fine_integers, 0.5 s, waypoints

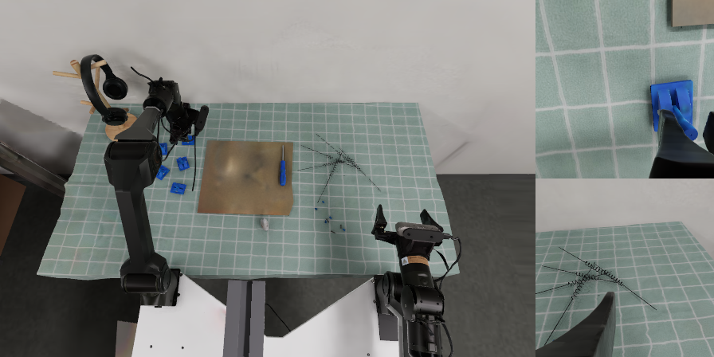R 174 -308 199, 93 -8 -35, -8 -100 0, 100. L 467 304 43, -1 0 -100, -99 16 1, 26. Camera -39 16 910, 38 1 -92, 3 -100 0
17450,-30762,19933,25372,-1010,17666,9980,46666,30377,4255,20337,-23809,-52,2559

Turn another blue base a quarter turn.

17451,-30764,19932,25370,-1007,17664,9980,45127,34711,8074,20487,-23900,-18,2600
